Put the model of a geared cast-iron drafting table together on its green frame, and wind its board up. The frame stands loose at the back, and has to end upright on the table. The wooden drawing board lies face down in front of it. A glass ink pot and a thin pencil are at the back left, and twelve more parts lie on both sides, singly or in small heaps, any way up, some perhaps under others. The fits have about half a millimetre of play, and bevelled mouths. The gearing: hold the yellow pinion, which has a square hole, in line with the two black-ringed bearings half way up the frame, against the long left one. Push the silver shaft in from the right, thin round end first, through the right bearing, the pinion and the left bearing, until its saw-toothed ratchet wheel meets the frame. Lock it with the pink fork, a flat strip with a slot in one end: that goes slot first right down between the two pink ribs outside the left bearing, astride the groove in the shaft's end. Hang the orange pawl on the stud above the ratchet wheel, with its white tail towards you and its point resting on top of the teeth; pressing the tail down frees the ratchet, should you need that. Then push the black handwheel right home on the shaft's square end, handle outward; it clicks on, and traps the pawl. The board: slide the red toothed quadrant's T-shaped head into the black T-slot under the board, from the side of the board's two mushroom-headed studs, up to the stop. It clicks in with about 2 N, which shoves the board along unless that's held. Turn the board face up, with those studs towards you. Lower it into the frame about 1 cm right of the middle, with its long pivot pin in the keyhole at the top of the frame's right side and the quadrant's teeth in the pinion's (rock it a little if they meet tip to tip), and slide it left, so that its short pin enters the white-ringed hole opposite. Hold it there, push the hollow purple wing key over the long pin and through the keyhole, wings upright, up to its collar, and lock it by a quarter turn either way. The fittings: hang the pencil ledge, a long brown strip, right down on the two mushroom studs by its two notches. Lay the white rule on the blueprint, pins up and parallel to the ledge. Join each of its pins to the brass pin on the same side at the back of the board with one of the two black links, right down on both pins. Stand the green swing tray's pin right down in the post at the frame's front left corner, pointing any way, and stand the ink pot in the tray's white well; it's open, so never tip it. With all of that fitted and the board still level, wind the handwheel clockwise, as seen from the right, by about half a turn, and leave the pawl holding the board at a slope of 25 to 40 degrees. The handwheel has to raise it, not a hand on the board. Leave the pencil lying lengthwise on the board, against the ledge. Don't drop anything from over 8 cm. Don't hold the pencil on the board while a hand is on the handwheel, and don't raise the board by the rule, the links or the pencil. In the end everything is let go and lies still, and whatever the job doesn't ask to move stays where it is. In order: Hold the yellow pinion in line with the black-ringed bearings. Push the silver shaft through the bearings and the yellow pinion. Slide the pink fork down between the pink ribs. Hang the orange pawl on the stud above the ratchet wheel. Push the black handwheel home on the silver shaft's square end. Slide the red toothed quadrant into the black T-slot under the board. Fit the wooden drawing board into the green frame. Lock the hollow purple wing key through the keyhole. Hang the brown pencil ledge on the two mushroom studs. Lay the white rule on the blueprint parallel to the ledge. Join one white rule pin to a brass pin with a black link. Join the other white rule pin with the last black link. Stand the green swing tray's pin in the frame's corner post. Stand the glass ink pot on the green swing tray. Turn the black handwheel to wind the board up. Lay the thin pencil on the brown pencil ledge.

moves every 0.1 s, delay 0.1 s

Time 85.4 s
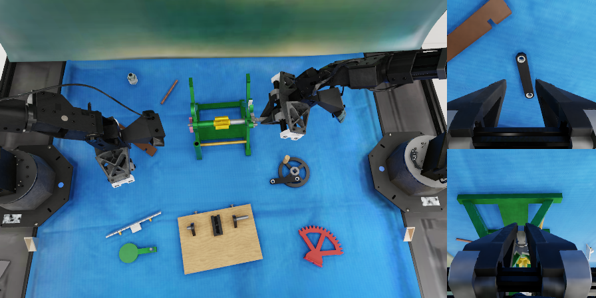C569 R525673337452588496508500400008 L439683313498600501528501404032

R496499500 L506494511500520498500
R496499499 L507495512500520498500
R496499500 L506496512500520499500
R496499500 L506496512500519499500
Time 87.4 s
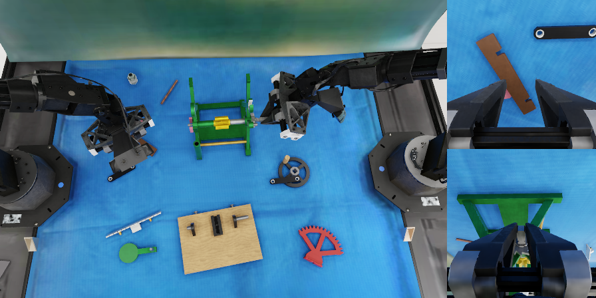C569 R525673337452588496508500400008 L442683326499600500410499456032

R496499500 L503497512500519499500
R496499500 L503497513500520499500
R496499500 L503496514500520498500
R496499500 L502497513500520499500
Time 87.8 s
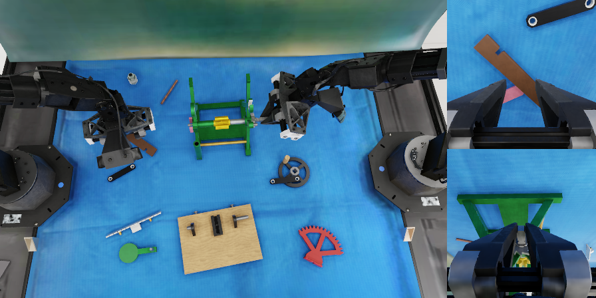C569 R525673337452588496508500400008 L442683328499600500402499483032

R496499500 L502497513500519499500
R496499500 L502496512500519499500
R496499500 L502496513500519498500
R496499499 L502496513500520498500
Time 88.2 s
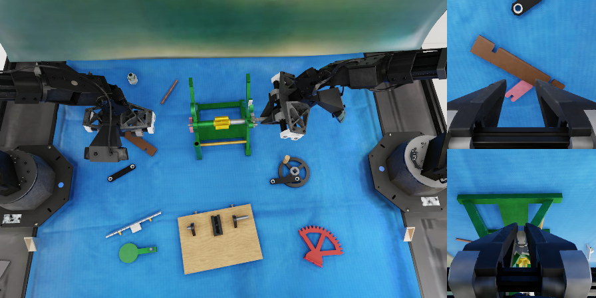C569 R525673337452588496508500400008 L442683331499600500400499510032

R496499500 L501497513500520499500
R496499500 L501497513500519499500
R496499500 L501497513500520499500
R496499500 L500497513500520499500
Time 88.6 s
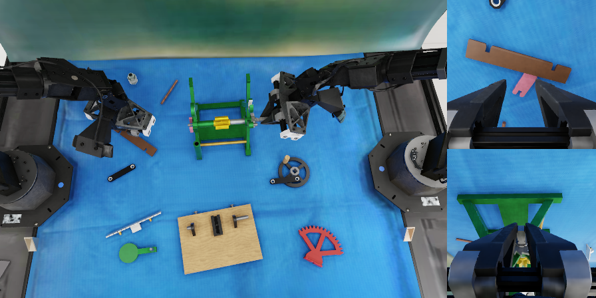C569 R525673337452588496508500400008 L442683334499600500407499537032

R496499500 L501497513500520499500
R496499500 L500497513500519499500
R496499500 L500497513500519499500
R496499500 L500497513500518499500
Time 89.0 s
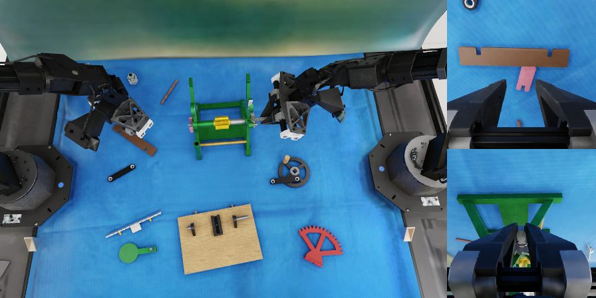C569 R525673337452588496508500400008 L441683336499600499421499561032

R496499500 L500496512500514499500
R496499499 L500496510500510499500
R496499500 L501496508500505499500
R496499500 L501497506
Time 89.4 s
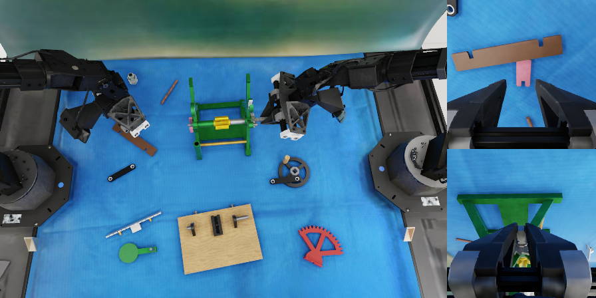C569 R525673337452588496508500400008 L441683338499600499431500573032

R496499500 L501497505
R496499500 L501496505
R496499500 L500497505
R496499500 L500497504
